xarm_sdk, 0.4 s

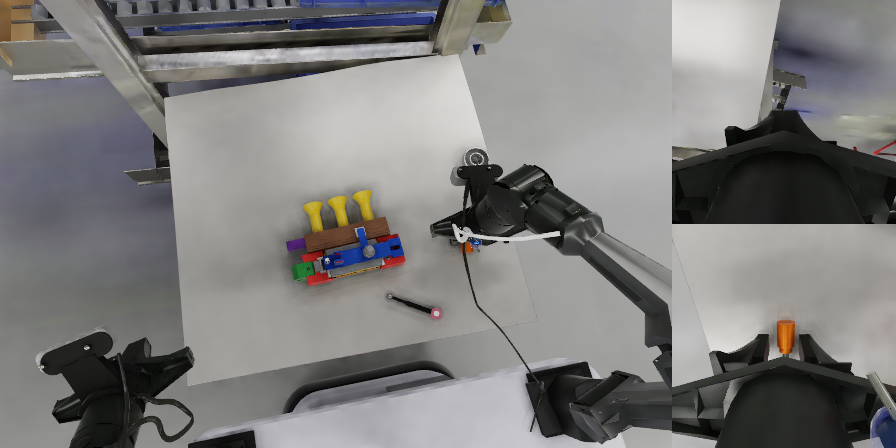R 295 -184 15, -2 1 -100, 12 99 1, 32. L 204 340 150, 55 12 -83, -21 98 0, 0. Camera 161 84 750, 27 -6 -96, -19 -98 1
right.set_servo_cartesian([294.7, -183.6, 15.2, 179.5, -1.2, 173.2])
right.set_gripper_position(322)
left.set_servo_cartesian([203.7, 340.0, 150.2, 179.9, 34.3, -168.2])
left.set_gripper_position(0)

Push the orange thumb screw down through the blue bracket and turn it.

right.set_servo_cartesian([294.8, -183.5, 15.1, 179.5, -1.2, 173.2])
right.set_gripper_position(0)
left.set_servo_cartesian([203.7, 340.0, 150.2, 180.0, 34.3, -168.1])
